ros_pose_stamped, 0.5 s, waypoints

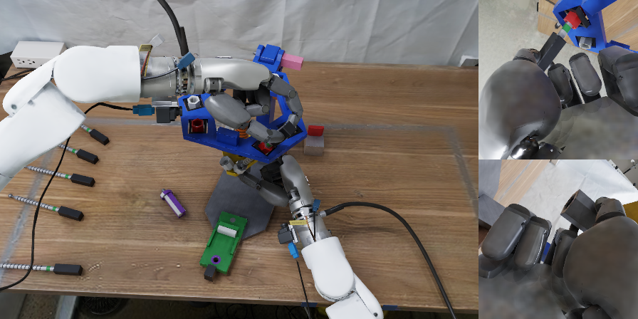R 531 29 163, 27 96 1, -96 27 0, 32, tips -31 -146 235, -28 -188 237, -7 -141 131, 15 -145 126, 32 -144 124. L 428 -39 376, -35 -61 -71, 83 -55 6, 15, tips -46 149 235, -45 171 235, -18 134 146, 1 139 144, 16 150 121. Camera 2 10 853, 61 3 -79, 5 -100 1
right_pose: {position: {x: 0.5310, y: 0.0285, z: 0.1625}, orientation: {x: -0.426, y: 0.560, z: 0.428, w: 0.567}}
right_gripper: {position: 0.0316}
right_thumb: {thumb_x: -0.0310, thumb_y: -0.1458, thumb_z: 0.2348}
right_index: {index_x: -0.0285, index_y: -0.1883, index_z: 0.2369}
right_middle: {middle_x: -0.0067, middle_y: -0.1407, middle_z: 0.1314}
right_ring: {ring_x: 0.0152, ring_y: -0.1452, ring_z: 0.1263}
right_little: {little_x: 0.0317, little_y: -0.1442, little_z: 0.1242}
left_pose: {position: {x: 0.4275, y: -0.0395, z: 0.3757}, orientation: {x: 0.820, y: 0.426, z: -0.322, w: 0.204}}
left_gripper: {position: 0.0148}
left_thumb: {thumb_x: -0.0456, thumb_y: 0.1487, thumb_z: 0.2348}
left_index: {index_x: -0.0450, index_y: 0.1710, index_z: 0.2352}
left_middle: {middle_x: -0.0175, middle_y: 0.1344, middle_z: 0.1460}
left_ring: {ring_x: 0.0013, ring_y: 0.1385, ring_z: 0.1435}
left_little: {little_x: 0.0161, little_y: 0.1496, little_z: 0.1214}

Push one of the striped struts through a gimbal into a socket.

right_pose: {position: {x: 0.5313, y: 0.0281, z: 0.1627}, orientation: {x: -0.426, y: 0.560, z: 0.428, w: 0.567}}
right_gripper: {position: 0.0000}
right_thumb: {thumb_x: -0.0312, thumb_y: -0.1453, thumb_z: 0.2349}
right_index: {index_x: -0.0284, index_y: -0.1879, index_z: 0.2368}
right_little: {little_x: 0.0317, little_y: -0.1441, little_z: 0.1244}
left_pose: {position: {x: 0.4319, y: -0.0332, z: 0.3626}, orientation: {x: 0.819, y: 0.427, z: -0.323, w: 0.203}}
left_gripper: {position: 0.0000}
left_index: {index_x: -0.0449, index_y: 0.1708, index_z: 0.2351}
